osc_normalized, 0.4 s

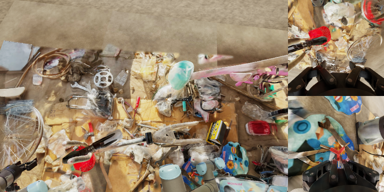R 116 -527 44, -10 39 -91, 7 92 38, 12. L 381 513 568, 45 -3 -89, 3 100 -2, 87. Camera 235 -127 1615, 37 -7 -93, -19 -98 0

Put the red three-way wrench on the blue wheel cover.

[0.000, -0.002, -0.002, 0.000, 0.000, 0.000, 0.43, 0.000, 0.000, 0.000, 0.000, 0.000, 0.000, -0.99]
